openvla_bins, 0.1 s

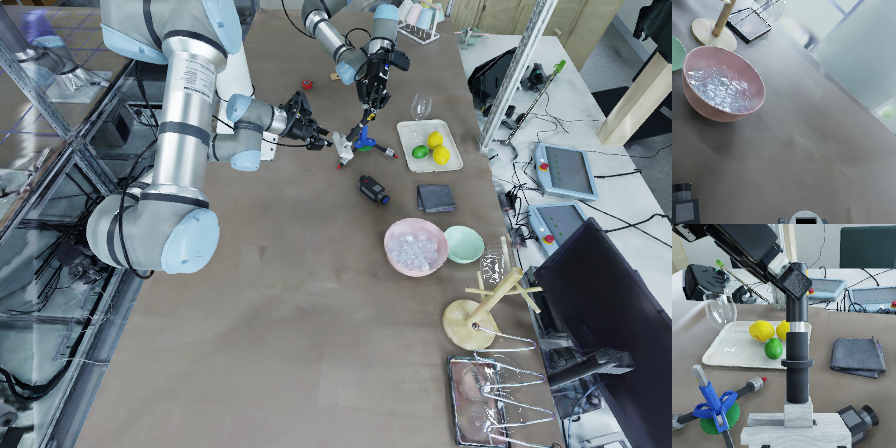R -28 -276 1113, 77 10 64, 27 85 -46, 46. L 105 -339 1080, -17 98 5, -76 -9 -64, 23. Camera 1009, 0 -58 -82

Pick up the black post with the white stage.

135 128 132 128 128 127 134 128 127 127 128 128 128 0
